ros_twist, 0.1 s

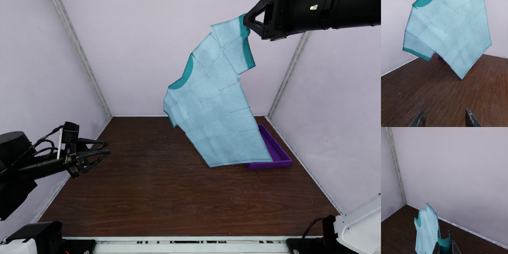R 278 -122 569, 86 50 -14, 51 -86 5, 11. L 210 267 255, 51 -86 -9, -86 -51 1, 41. Camera -79 3 575, 78 0 -63, 0 -100 0

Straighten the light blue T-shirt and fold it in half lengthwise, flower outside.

right_twist: {linear: {x: 0.000, y: 0.000, z: 0.000}, angular: {x: 0.00, y: 0.00, z: 0.00}}
right_gripper: {position: 0.000}
left_twist: {linear: {x: 0.125, y: -0.066, z: -0.029}, angular: {x: -0.26, y: 0.49, z: -0.05}}
left_gripper: {position: 0.040}
